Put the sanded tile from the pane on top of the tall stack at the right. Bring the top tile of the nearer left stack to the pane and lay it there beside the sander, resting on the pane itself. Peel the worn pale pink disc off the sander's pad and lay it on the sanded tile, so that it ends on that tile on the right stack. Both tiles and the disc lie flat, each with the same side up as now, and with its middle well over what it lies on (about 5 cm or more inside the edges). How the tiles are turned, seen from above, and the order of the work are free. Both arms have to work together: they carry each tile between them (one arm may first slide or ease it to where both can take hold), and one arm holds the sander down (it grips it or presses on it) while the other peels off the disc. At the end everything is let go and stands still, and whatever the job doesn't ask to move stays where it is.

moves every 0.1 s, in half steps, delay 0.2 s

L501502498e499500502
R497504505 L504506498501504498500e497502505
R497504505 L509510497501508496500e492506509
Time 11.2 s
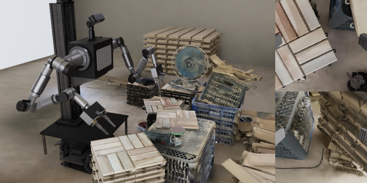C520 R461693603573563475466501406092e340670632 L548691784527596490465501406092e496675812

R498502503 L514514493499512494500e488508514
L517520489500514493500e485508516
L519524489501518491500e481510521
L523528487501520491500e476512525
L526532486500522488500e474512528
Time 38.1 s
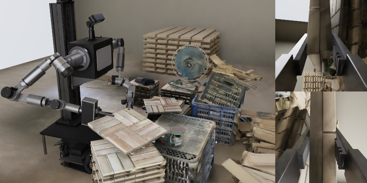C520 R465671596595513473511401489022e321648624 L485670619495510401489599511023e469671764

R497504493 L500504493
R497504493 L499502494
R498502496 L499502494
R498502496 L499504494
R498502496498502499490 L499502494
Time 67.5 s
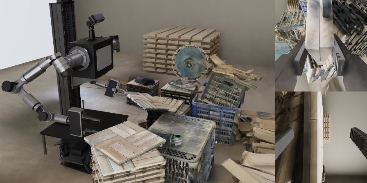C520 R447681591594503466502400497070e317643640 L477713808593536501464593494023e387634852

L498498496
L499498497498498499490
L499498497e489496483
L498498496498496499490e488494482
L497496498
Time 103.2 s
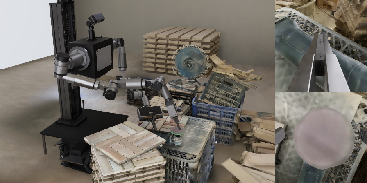C520 R562700631539592500497502400092e463638639 L528714641525547415404501472000e477673771

L500504500
L500504500
L500504500
L500504500
L500504500
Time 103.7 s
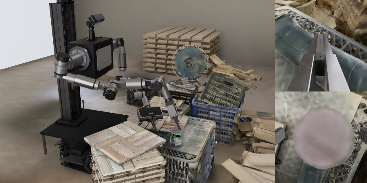C520 R562700631539592500497502400092e463638639 L528716641525547415404501472000e477673771

L500504500
L500506500
L500506500
L500504500
L500504500
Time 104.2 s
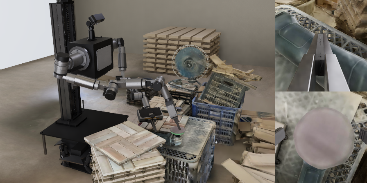C520 R562700631539592500497502400092e463638639 L528717641525546415404501472000e477673771

hold
L500504500
L500506500
L502508501
L500506500
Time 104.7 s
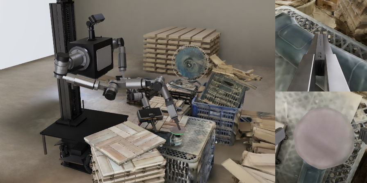C520 R562700631539592500497502400092e463638639 L528717640525546415404501473000e477673770

L500506500
L500506500e509498504
L499504502
L501506503
L501508503
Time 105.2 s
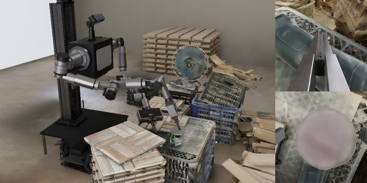C520 R562700631539592500497502400092e463638639 L528717639525545414404501473000e478673770

L501508503502500501500
L500500500500500500500
hold
L501504503
L501504503
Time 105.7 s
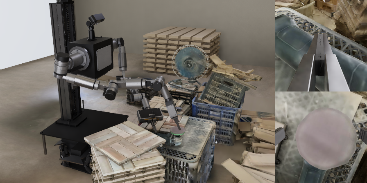C520 R562700631539592500497502400092e463638639 L528717639525545414404501473000e478672770

L499504502
hold
L501504503
R498502499
R498506499 L500504500
R498506499 L500504500
R497506498
R497506498 L501504503
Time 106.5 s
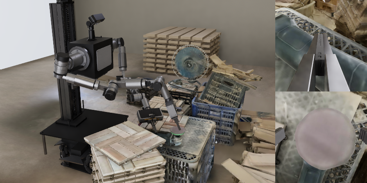C520 R562700631539592500497502400092e462639639 L528717639525544414404501473000e478673770

R497506498 L499504502
R498504499
R499504497498498499500
R498504496
R497506498
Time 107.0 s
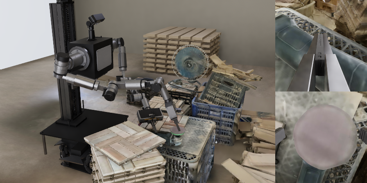C520 R561701630540592500497502400092e462640639 L528717639525544414404501473000e478673770

R498506499
R498506499
R497506498 L501504503
R497506498 L501504503
R497504498
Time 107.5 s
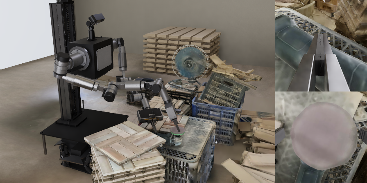C520 R561703630540592500497502400092e461641639 L528717639525544414404501473000e478673770

hold
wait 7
R500502500
R500506500
R500506500
R498506499
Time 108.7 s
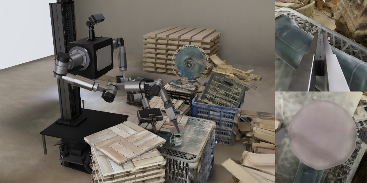C520 R561703630540592500497502400092e461642639 L528717639525544414404501473000e478673770

R498506499 L499504502
R500504500502502501500
R500504500
R500506500
L499504502
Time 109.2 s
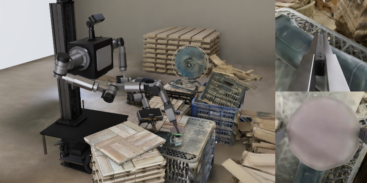C520 R560705630539592501497502400092e461643639 L528717639525544414404501473000e478673770

R501502498
R500504500
hold
R500504500
R500506500
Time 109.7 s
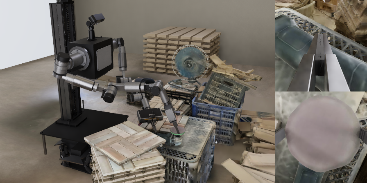C520 R561706630540592501497502400092e461643639 L528717639525544414404501473000e478673770

hold
R500504500
R500506500
hold
R500500500
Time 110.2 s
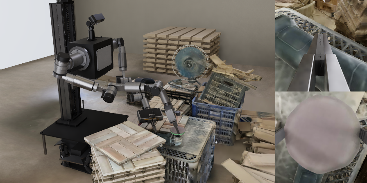C520 R561706630540592500497502400092e460643639 L528717639525544414404501473000e478673770

hold
R500500500
hold
R497500501500500500485
R497500501500500500485
R500502500500500500489
R500500500500500500489
